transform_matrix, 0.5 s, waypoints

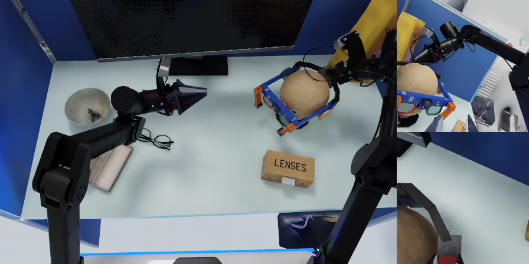R 556 -413 181, 58 40 -71, 51 -86 -7, 18. L 423 -24 261, 5 -98 21, -88 5 47, 22. Camera -4 -5 864, 46 -1 -89, -2 -100 0
right matrix: 0.640 0.507 0.578 0.556 0.318 -0.859 0.402 -0.413 0.700 -0.073 -0.711 0.181; gripper: 0.018
left matrix: 0.473 -0.880 0.050 0.423 0.206 0.055 -0.977 -0.024 0.857 0.472 0.208 0.261; gripper: 0.022

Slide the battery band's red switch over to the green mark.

right matrix: 0.642 0.506 0.576 0.556 0.313 -0.859 0.405 -0.413 0.700 -0.080 -0.710 0.178; gripper: 0.007
left matrix: 0.472 -0.880 0.051 0.424 0.207 0.054 -0.977 -0.024 0.857 0.472 0.208 0.262
